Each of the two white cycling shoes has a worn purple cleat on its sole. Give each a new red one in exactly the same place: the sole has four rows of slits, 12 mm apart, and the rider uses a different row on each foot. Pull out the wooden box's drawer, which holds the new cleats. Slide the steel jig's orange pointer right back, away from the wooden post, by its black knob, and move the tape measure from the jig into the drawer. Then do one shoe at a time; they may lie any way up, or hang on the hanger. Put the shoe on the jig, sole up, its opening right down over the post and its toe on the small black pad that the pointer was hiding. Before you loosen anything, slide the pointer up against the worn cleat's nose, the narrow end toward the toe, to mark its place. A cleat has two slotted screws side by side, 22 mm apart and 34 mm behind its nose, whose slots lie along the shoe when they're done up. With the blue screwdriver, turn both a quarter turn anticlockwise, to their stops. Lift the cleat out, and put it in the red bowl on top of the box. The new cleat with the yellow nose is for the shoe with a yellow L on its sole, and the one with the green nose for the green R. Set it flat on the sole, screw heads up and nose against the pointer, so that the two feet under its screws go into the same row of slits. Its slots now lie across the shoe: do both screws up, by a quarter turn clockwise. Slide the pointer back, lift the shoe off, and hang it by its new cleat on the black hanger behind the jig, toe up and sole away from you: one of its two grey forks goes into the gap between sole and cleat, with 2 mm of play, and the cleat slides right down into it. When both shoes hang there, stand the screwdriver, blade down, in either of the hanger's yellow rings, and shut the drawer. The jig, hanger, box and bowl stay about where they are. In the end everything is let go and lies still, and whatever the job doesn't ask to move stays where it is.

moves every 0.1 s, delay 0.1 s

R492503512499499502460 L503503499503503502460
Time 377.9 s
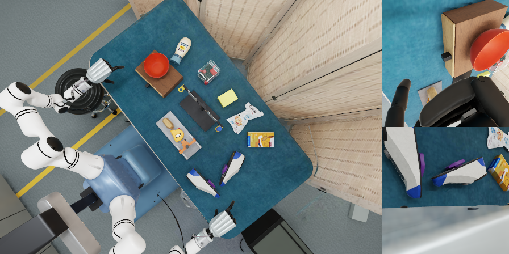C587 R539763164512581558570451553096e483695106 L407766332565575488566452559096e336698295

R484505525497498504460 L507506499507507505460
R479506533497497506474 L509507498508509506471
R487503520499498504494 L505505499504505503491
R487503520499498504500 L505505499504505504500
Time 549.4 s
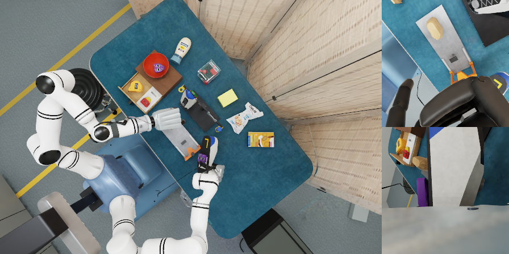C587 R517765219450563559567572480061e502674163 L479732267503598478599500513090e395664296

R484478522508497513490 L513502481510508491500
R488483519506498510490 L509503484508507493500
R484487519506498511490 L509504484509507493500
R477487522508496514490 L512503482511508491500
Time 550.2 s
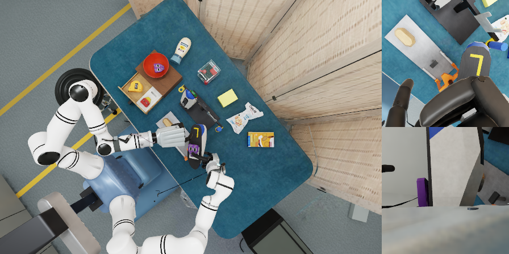C587 R505753233429534561544590501061e503678165 L487733255523597500597477492090e410678292

R488498511503498506490 L505502492505503496500e510506493
R490499509503499505490 L502501497
R489498510503498506490
R487498510503498506490
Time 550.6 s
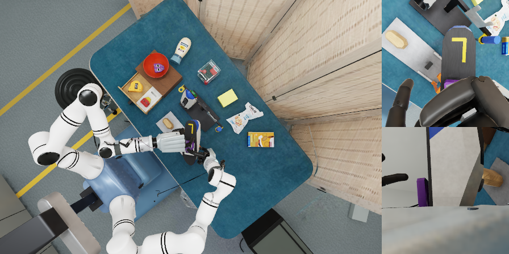C587 R500752237424525560535593507061e502682168 L489734252527596504595473486090e413681289

R490499509503499505490
R491499507503498504490
R493499506502499504490
R493498506502499504490
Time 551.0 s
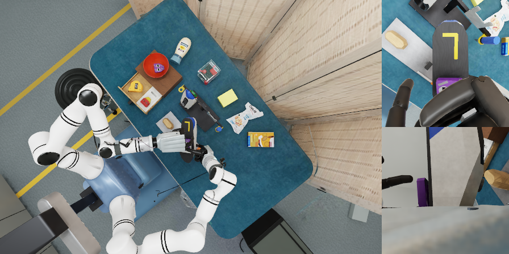C587 R497752240421518559530595511061e502684169 L489734252528596504595473486091e414681289

R492498507502499503490
R493499507502499503490
R495499504
R498499503
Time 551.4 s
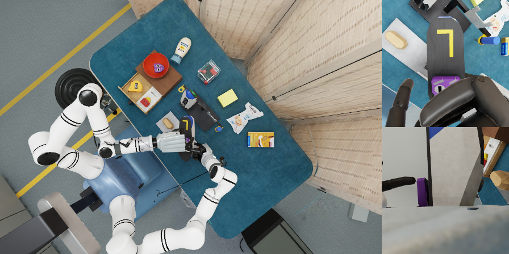C587 R495751242420514558526596513061e502685171 L489734252528596504595473486091e414681289

R498499502
R498500502
R498500502
R498500502
R499500501
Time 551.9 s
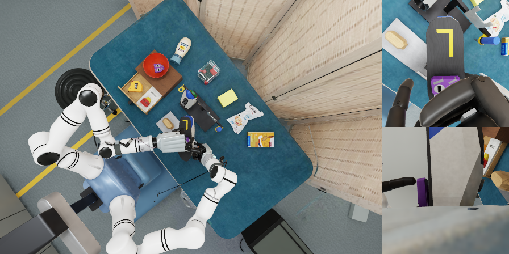C587 R495751242420514558526596513061e502685171 L489734252528596504595473486091e414681289

R499500501
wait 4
L502510501498499500500
L504519502497499499500
L501517501
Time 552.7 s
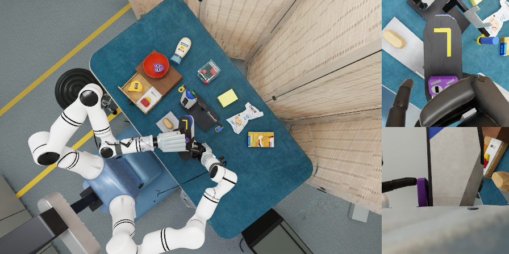C587 R494751242419513558525596513061e502686171 L490735252529596503595472488091e414683289

L502514500
L504514499498500500500
L502516500
L501510499
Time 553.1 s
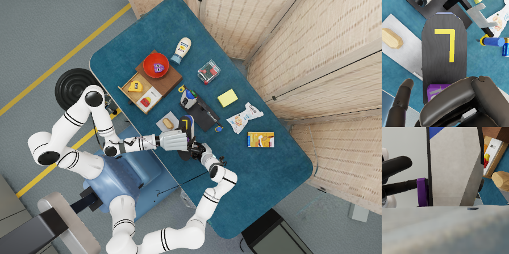C587 R494751242419513558525596513061e502686171 L491741253529596501595471489091e414688289

L501508499
L502508499
L501509499
L501509499
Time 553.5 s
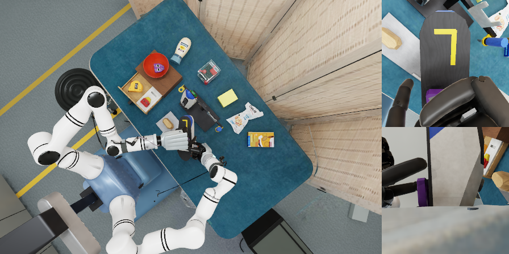C587 R494751242419513558525596513061e502686171 L492744253529596501595471489091e414691289

L501509499
L501509499
L501506499
L500503499
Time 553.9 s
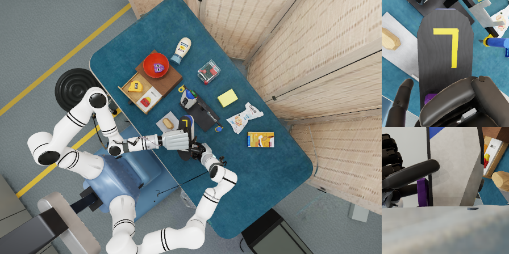C587 R494751242419513558525596513061e502686171 L493747253529596501595471489091e415693289

hold
hold
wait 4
L500500500500500500460
L500500500500500500460
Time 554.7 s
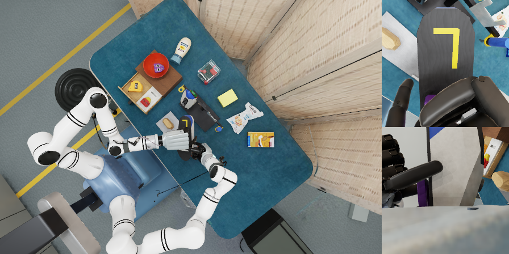C587 R494751242419513558525596513061e502686171 L493747253529596501595472489083e415693289

L500500500500500500460
L500500499500500500460
L500500499500500500460
L500500500500500500460
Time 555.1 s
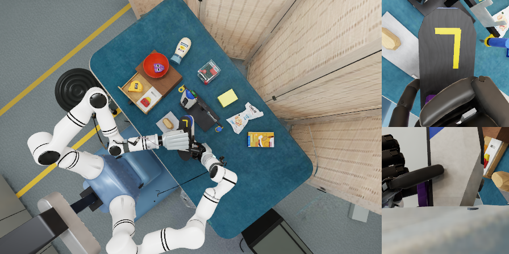C587 R495751242420513558525596513061e502686171 L493748253529596501595472489068e415693289

hold
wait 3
R500500500500500500540
R500499500500500500540
R501499499500500500528
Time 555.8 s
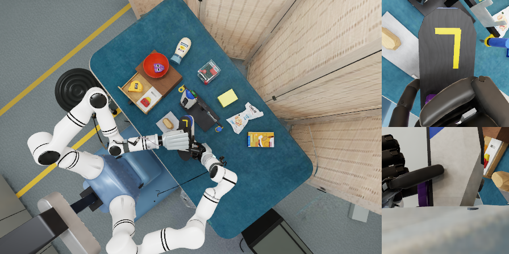C587 R494751242419513558525596514073e502686171 L492748253528596501595472489068e415693289

R503500497500500499507
R516499490
R528497482
R528497484
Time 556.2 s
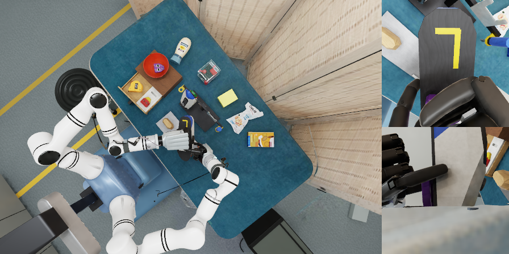C587 R497751240418513556525596515088e502686171 L492748253528596501595472489068e414692289

R523496491500500497500 L493493512496497503490
R521495497502497493500 L486486523493495506490
R521495499502497492500 L486483527492494506490
R524494503503494489500 L487486525491493508490
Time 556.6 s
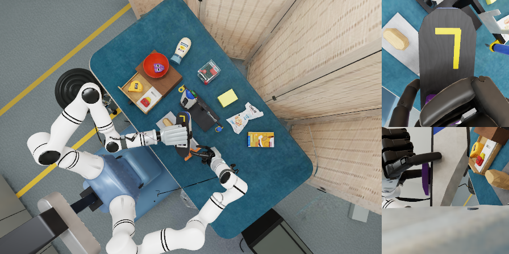C587 R506749236418516554530594517089e502685171 L489744259523597496597477495068e410686292

R527493507505492485500 L487487525491491510490
R527493508506493484500 L496495516493487509490
R525494506505492483500 L505504505495486508490
R521498503503493483500 L510515494497485507490
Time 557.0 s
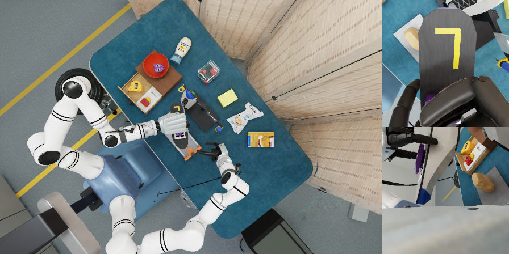C587 R515747239417530547545585527089e502682171 L486742267512599489599490512068e407676293

R517501501503494482500 L510522491499483506490
R511507496501495482500 L500529488499484505490
R507510494500496482500 L492532491498484503490
R503507494499497488500 L491523497499489502490
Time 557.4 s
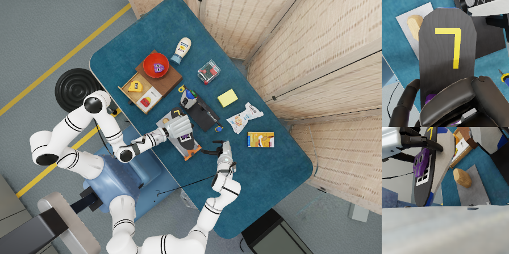C587 R521748240423548543562571533089e503678164 L488751264507599488594497535068e420681282

R501508493499497489500 L488521498500491501490
R501511493499499487500 L484525498499489500490
R499513491498498486500 L480530496499489501490
R498512491497498486500 L480529497499488500490
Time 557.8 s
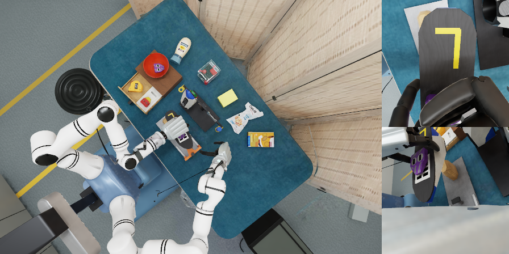C587 R521752238432560541573560533089e503675159 L482761263508599487587499549068e425691275

R498513490497499486500 L480529497499488500490
R497513491498498486500 L480529497499488500490
R496516490497498484500 L489517498500493500490
R496519488496498481500 L496505500
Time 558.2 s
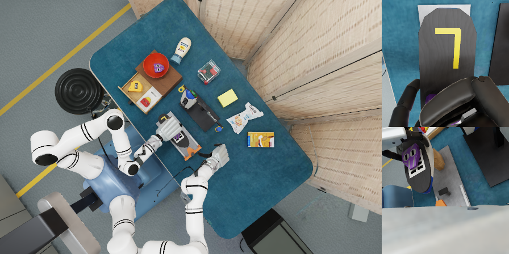C587 R520757235445573541583546531089e502674160 L475772261511598486578500563068e428701269

R493521488496497480500 Le502493498
R492522488496498480500 Le503492498
R492520488496497482500
R492519488497496483500
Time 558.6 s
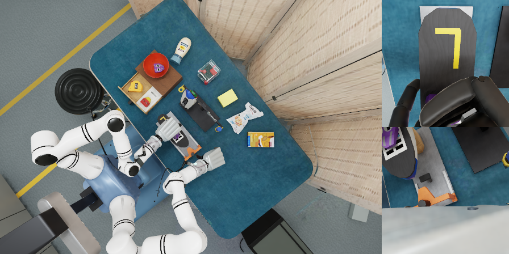C587 R518764231467587537593523530089e502679167 L474773261511599487577500563068e428701267

R494514489499495485500
R492512489499493488500
R493507489501490491500
R493505488501488494500
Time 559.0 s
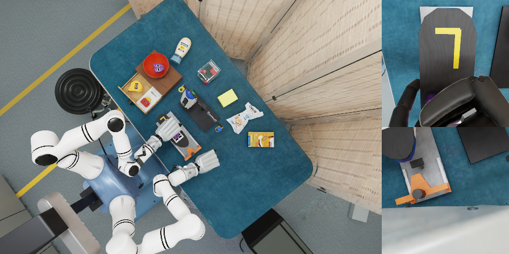C587 R515769227481592535593505538089e502687172 L474773261511599487577500563068e428701267

R494501487502487497500
R495496488503485499500 Le502493499
R496494488502484501500 Le502492498
R497494489502486502500
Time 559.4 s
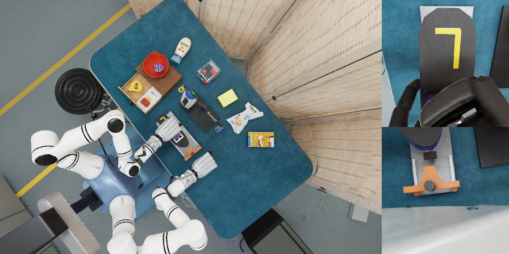C587 R512769224477591534583500556089e503686164 L474773261511598487577500563068e429700267

R498495491502489502500
R500497494501494500500
R500497495501494500500
R498496495501492501500
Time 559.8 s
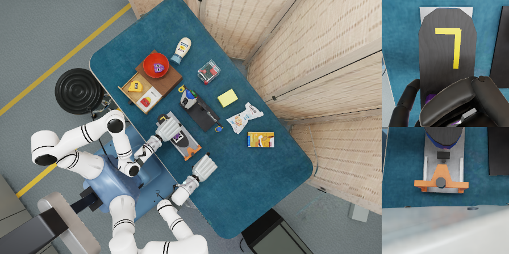C587 R511767221470590533574500567089e504680153 L474773261511599487577500563068e429699267

R499496492501491501500
R499496493502491501500
R501498494500495500500
R503499496 Le501495499
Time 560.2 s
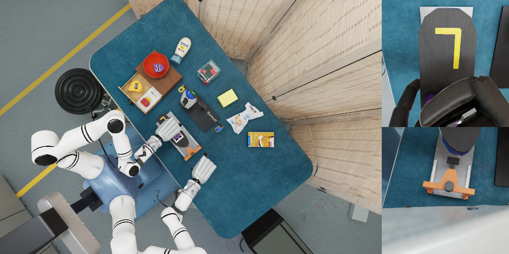C587 R509766219464588531566500575089e503676146 L474773261511599487577500563068e429699267

R502499499 Le501495499
hold
hold
hold
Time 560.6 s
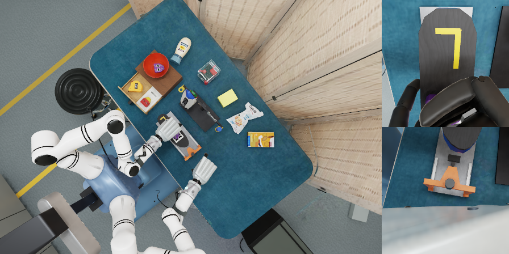C587 R509766219465588531566500575089e503675145 L474773261511599487577500563068e429698266

L500507500499500499490
L500514499498499497490
L499521499
L499524499
L499524500
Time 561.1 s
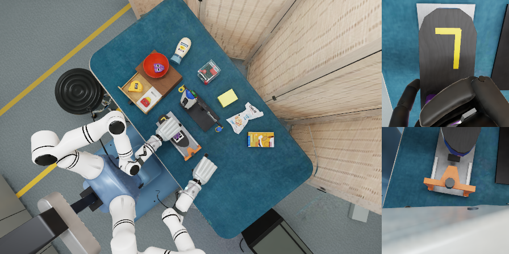C587 R510766219465588531566500575089e503675145 L474778261514598485577499564068e429702266

L499522500
L500516500
L500513500
L499511500
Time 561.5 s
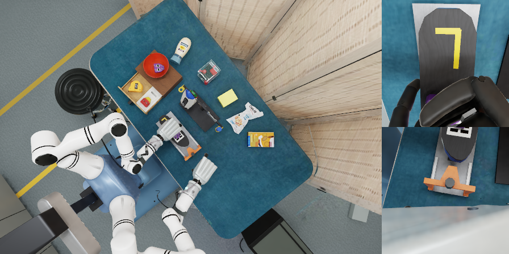C587 R510766219465588531566500575089e503675145 L474786261514598485577499564068e428707264

L499510500
L500509499e502501494
L499506499e503498494
L499505499
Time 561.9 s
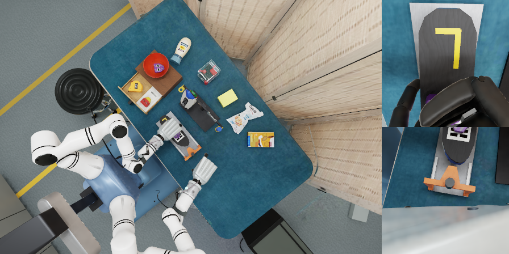C587 R510766219465588531566500575089e503675145 L474790261514598485577499564068e428708262

L499507500
L500508500
L500506500
L499502500
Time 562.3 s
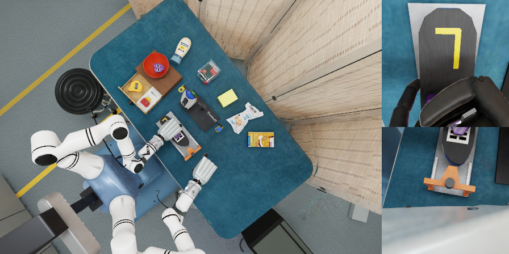C587 R510766219465588531566500575089e503675145 L474792261514598485577499564068e428709261

L499501499
hold
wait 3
R500500500500500500460 L500500500500500500525
R500500500500500500460 L500500500500500500525
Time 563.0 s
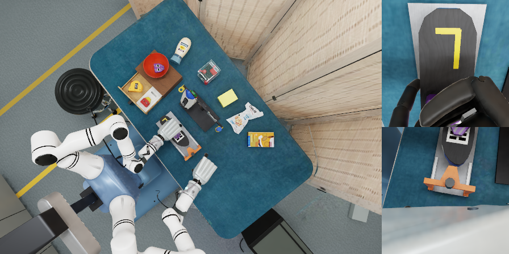C587 R510766219465588531566500575082e503676145 L474792261514598485577499564068e428709261

R493511508500500500477 L499487502500500500519
R485521517 L497476503499501500505
R480525520 L498471505
R483524517 L490480514496501498500
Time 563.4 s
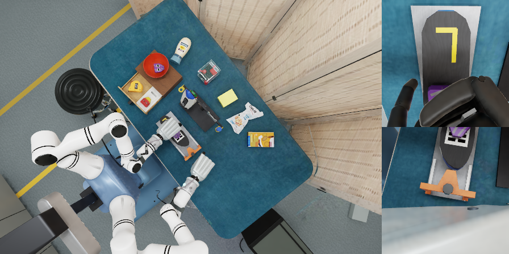C587 R507770223465589530566500576050e504682150 L474786262514598485577499563081e428705265

R486524515 L482486523493502497500
R489520511 L481492525494502499500
R493518506 L482492524493503498500
R498517502 L480492525492504497500
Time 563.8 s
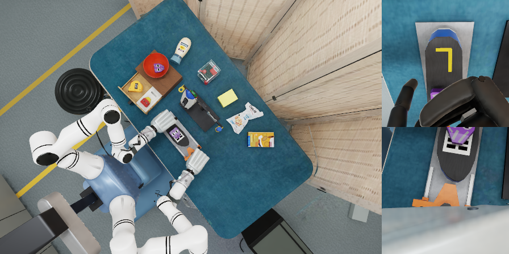C587 R502779228465589530565500576050e504693157 L468780270517596476579501561081e422698278

R499515500 L480493526494503498500
R500509499 L481493524493503498500
R499503499 L481492524493503498500
R499501500 L480493525494503499500
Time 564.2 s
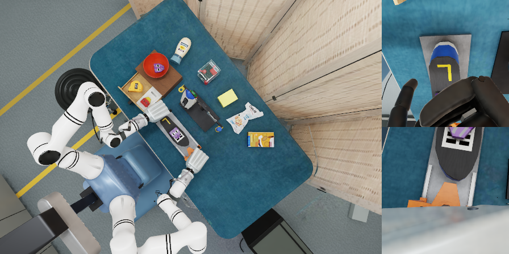C587 R502783228465589530566500576050e504697157 L461777281520592466582504558081e411690292

L488497513496502499500
L490498511497501499500
L491497509496502499500
L489496513497501500500
